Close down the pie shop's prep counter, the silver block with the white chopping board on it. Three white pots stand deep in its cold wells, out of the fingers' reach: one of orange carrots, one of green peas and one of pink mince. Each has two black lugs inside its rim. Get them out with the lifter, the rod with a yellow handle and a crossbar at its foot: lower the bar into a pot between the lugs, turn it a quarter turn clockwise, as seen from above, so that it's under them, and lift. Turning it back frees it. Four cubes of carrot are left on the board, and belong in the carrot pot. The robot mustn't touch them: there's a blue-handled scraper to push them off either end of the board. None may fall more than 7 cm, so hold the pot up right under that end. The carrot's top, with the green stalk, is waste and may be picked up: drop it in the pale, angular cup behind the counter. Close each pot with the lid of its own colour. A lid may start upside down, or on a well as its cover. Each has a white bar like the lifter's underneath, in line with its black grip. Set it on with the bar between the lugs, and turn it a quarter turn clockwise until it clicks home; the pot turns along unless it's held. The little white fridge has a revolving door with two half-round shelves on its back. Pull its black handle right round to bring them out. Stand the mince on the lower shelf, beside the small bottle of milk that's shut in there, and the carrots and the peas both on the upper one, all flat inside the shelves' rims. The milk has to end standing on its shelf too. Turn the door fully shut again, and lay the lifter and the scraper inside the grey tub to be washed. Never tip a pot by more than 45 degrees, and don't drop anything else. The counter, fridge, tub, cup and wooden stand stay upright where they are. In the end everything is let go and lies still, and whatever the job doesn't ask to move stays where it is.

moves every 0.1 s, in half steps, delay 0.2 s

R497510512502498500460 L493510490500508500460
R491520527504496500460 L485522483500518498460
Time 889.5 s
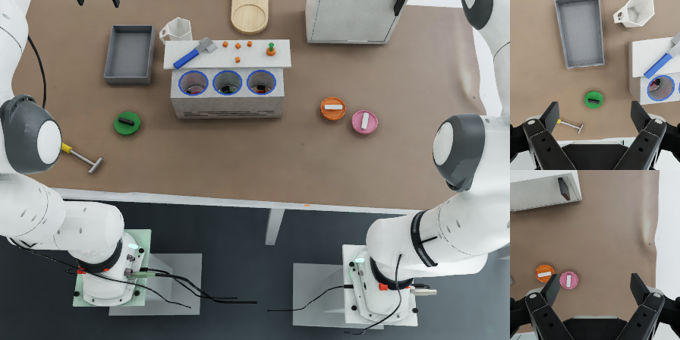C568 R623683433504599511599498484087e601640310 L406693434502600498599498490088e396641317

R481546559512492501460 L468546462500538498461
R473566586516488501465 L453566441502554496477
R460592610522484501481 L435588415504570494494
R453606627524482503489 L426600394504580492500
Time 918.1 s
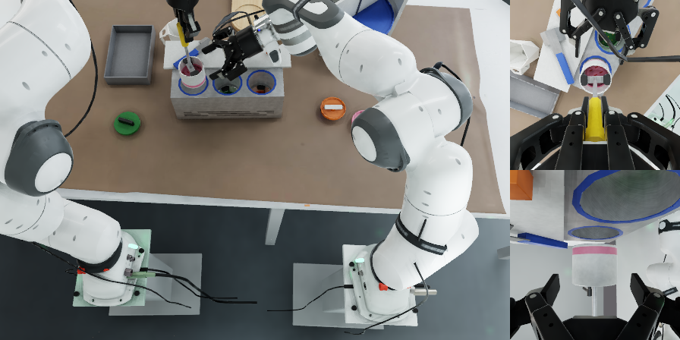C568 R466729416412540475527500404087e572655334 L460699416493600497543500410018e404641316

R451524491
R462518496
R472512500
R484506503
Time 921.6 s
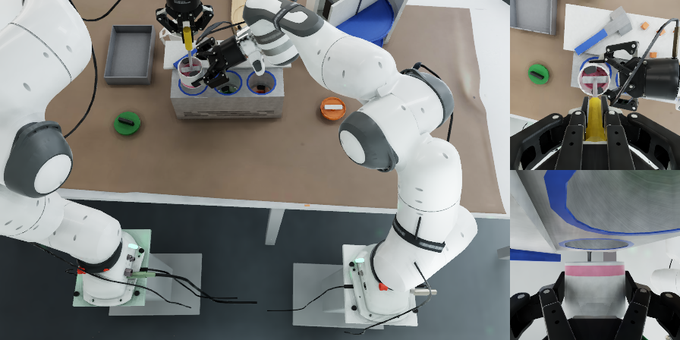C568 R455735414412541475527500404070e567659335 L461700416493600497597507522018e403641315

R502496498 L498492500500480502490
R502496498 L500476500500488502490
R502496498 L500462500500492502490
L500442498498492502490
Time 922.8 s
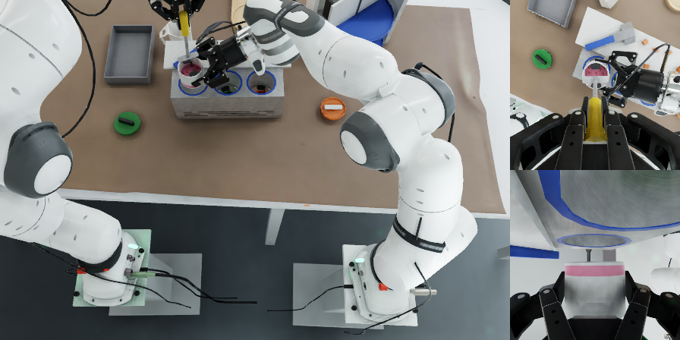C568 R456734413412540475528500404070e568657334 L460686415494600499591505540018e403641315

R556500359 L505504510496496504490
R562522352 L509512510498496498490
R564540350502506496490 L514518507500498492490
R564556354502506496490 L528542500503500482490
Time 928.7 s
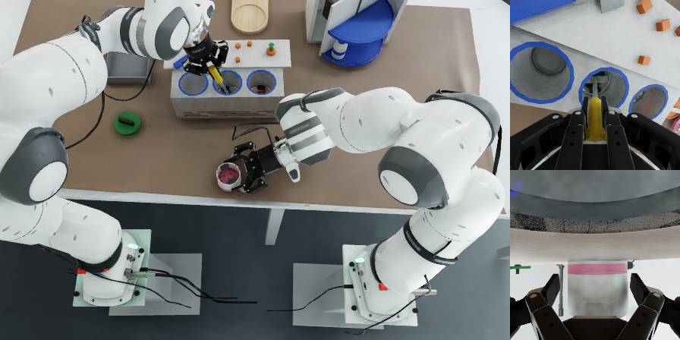C568 R481771350412541476526499403087e577644314 L476735414525597501590477538018e403640312

R562452503 L519502509499496522490
R560448495 L512502507499496518490
R553448487 L506500508499496516490
R547454481 L502498506501496514490
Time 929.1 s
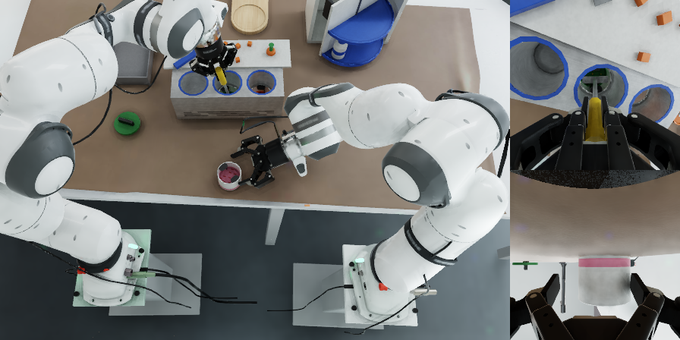C568 R487769354411540476526500403087e579643314 L479736413516599500591486538018e405641316

R541460480 L502498506501498516490
R537464480 L504498504501498516490
R535468480 L506498504501496518490
R533470482 L506498506503496518490
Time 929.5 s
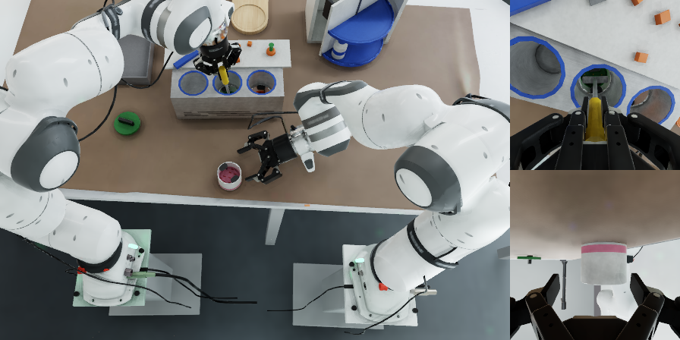C568 R491764355411540476526500403087e583641311 L481736414511599499592491538018e406642319

R531472482 L504498506503496516490
R525476481 L504498506503496514490
R521478479 L502498506501496514490
R519482477 L500498506503496512490
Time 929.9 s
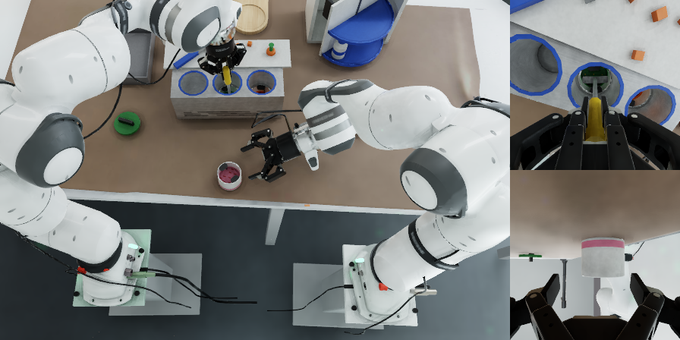C568 R494762356411540476526500403087e585641309 L483736414505600499592496538018e408642321

R519482477 L498498506503498510490
R519484477 L496498504502498508490
R517482479 L494498504502496506490
R515482483 L492496504504496506490
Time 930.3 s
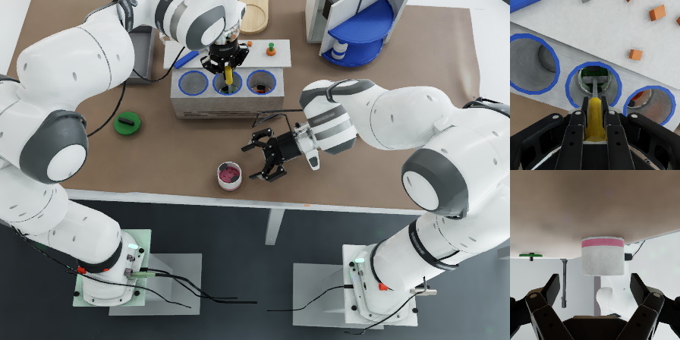C568 R494762355411540476526500403087e586640308 L484736414503600498592498538018e409643323

R509482489 L492496504504496506490
R506488496 L494498502502498506490
R502496500 L496498500
hold
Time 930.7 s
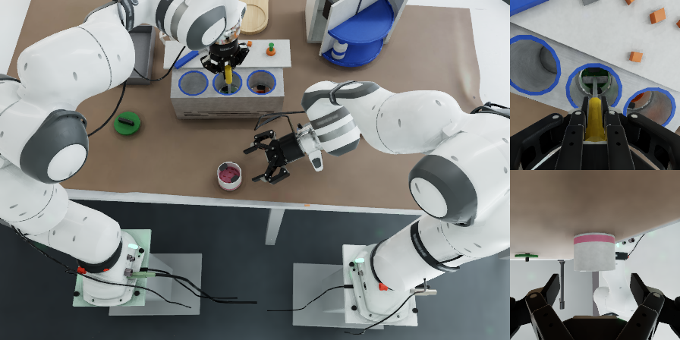C568 R496760353412540475527498404087e588639305 L483736414501600499592499539018e409643323

R498508504
R498508504
R498508504
R498508504
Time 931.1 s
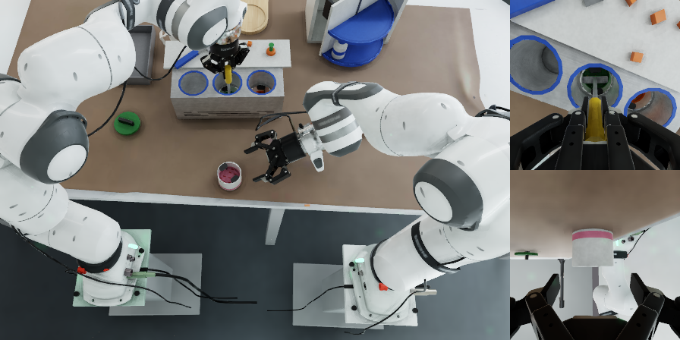C568 R496759353412540475527499404087e589639304 L483735414500600499592501539018e409643323

R498508504
R498506504
R496506502
R496506502
R497496518500504500500 L498500500500512500490
R498486532500506500500 L498500500500526500490
R498462566500516500500 L498500500500564498490
R499440594500524500500 L498500500500596498490
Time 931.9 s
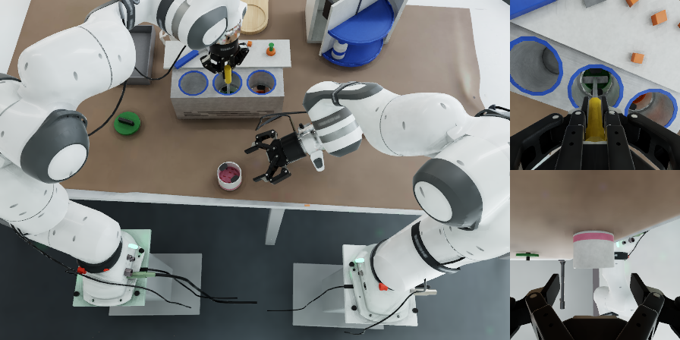C568 R497760353412541475527499404087e589639304 L483735414499600499592501539018e409643323

R501418620502530500500 L498500500500620498490
R501400632502534500500 L500500500500630498490
R504386642502538502500 L500500498500640498490
R504380644502540504500 L500500498500646498490
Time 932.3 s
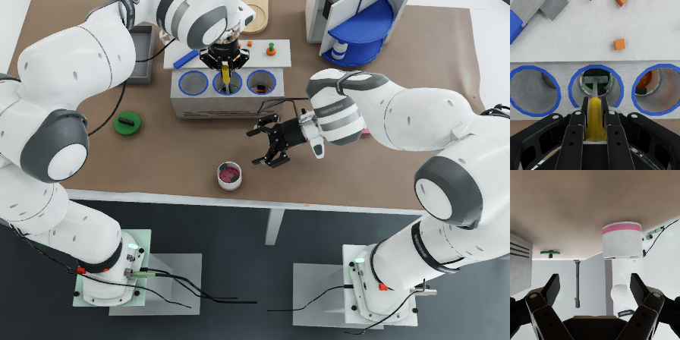C568 R497755365411542483518498402087e590639304 L483735415499600499600501500018e409643323

R504380644502542504500 L500500498500646498490
R504384642500542506500 L500500498500644498490
R499398628500538506500 L502500498500646498490
R494412614500534508500 L502500498500650498490
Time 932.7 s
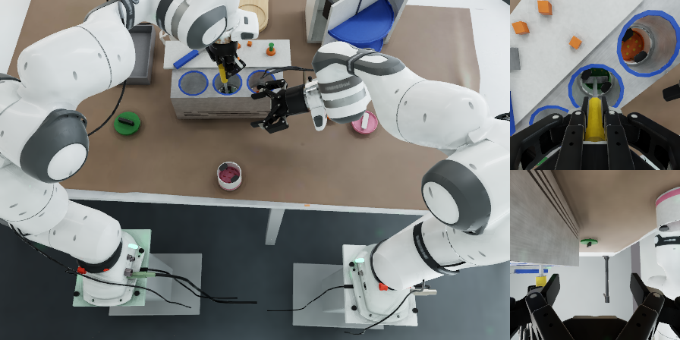C568 R498739391410544504496500400087e592638301 L483735415499600499567500426018e409643324

R483440589500526508500 L502500498500642498490
R474466570498520508500 L502500498500636498490
R469494546498514506500 L502500498500620498490
R464512530498508504500 L502500500500608498490
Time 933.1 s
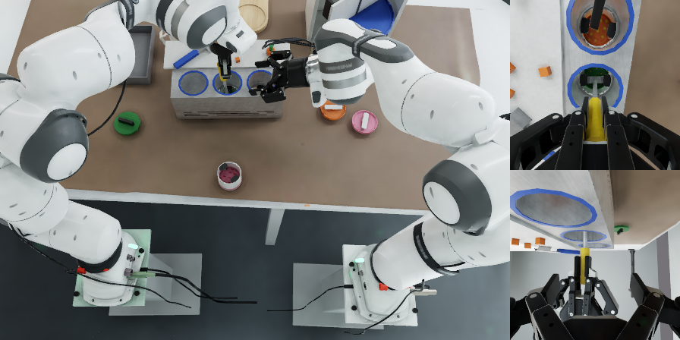C568 R499727407411542518480501402087e592638301 L483735415499600499499499400018e409643324

R467512518498504504500 L502500500500580498490
R473506512 L500500500500558498490
R478498509 L500494500500534498490
R482492507 L502490498500520500490
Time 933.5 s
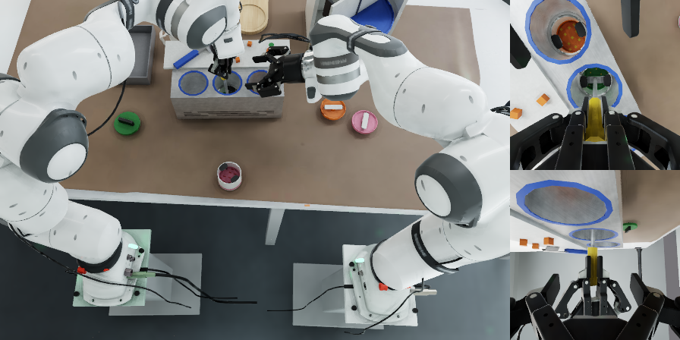C568 R497728411412542520477499403087e590639305 L483735415499600500450499413018e409643324

R482490505 L506474496502512502490
R486494503 L508458496504508504490
R492500502 L512434493506506506490
R496502502 L516416491508506508490
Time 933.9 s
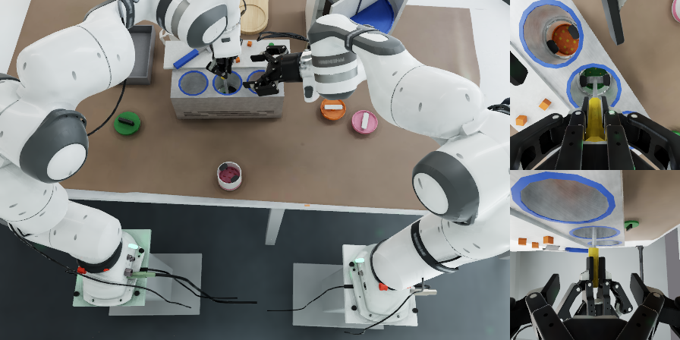C568 R495727412411541521476499403087e589639305 L483734414498600500442499418018e409643323

L514404491508502508490
L511396489508502506490
L508392492506500502490
L504390492
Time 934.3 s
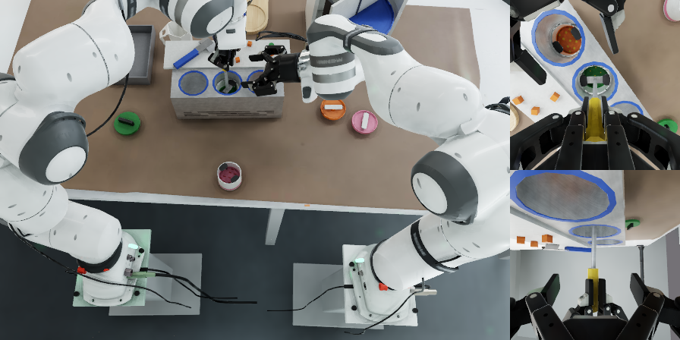C568 R494727412411540522476499403087e589639306 L484723414494600502441498420018e409643323

L502396494
L504402494
L506422494
L508440494
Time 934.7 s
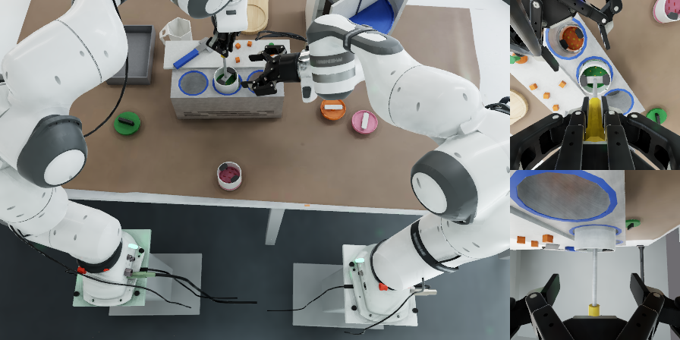C568 R494727412411540522476500403087e589639306 L484708414493600503441498419018e409643322

L510464493
L510482493
L512492493
L512496495
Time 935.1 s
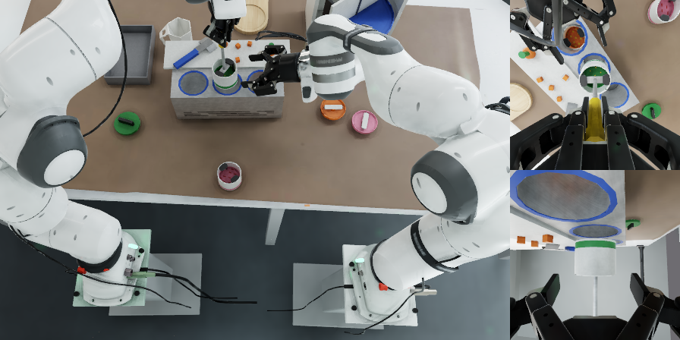C568 R494727412411540522476500403087e589639306 L484700414493600504442499419018e409643322

L512496495
L510496495
L510496495
L506496500
L502496502
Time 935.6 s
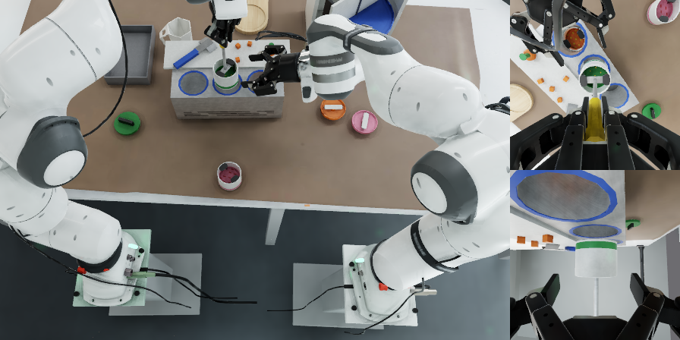C568 R494727412411540522476500403087e589639306 L485700413493600504441499419018e410643322

L498498504
L498500504
L498500502
hold
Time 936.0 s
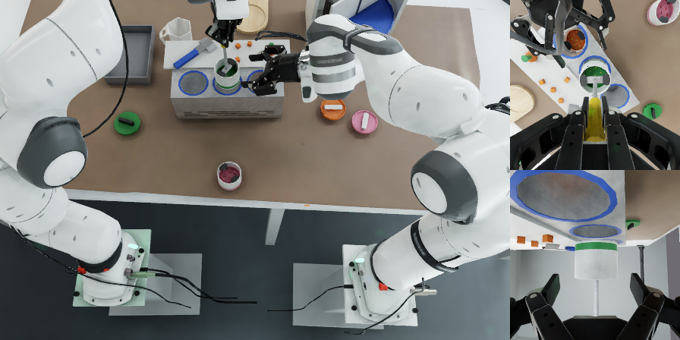C568 R494727412411540522476500403087e589639306 L485699413494600504441500419018e410643322

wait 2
R494504500
R488506501
R472516504
R456526508
R447532513
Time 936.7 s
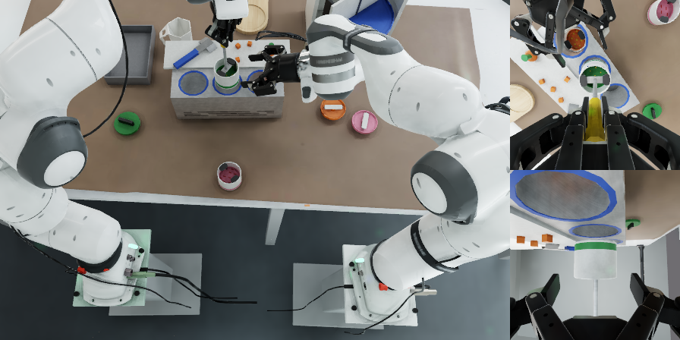C568 R494727412411540522476500403087e589640306 L485699413494600504441500419018e410643322

R441536517
R441536521
R443532521
R455526521
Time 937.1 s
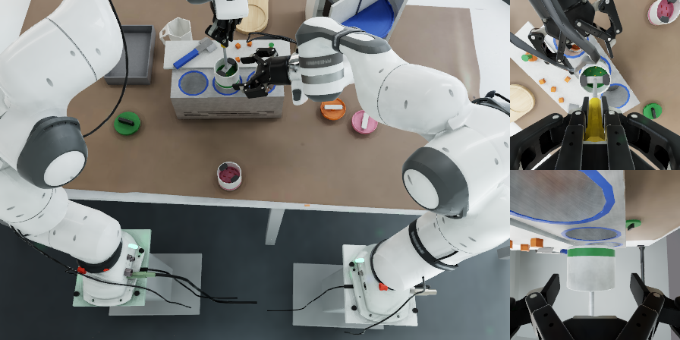C568 R487731412411540522476499403087e586641309 L485699413494600504441500419018e410643322

R465520518
R479512513
R487506511
R492502506
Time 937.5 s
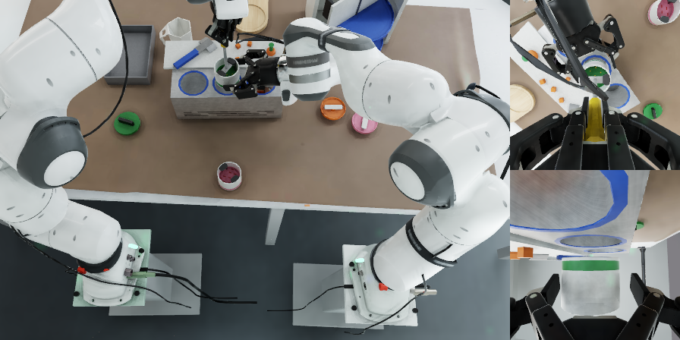C568 R481734414411540521476499403087e582643314 L485699413494600504441500420018e410643322

R494502506
R494502504
R494504504
R494504504
R496504502
R498504502500502498460
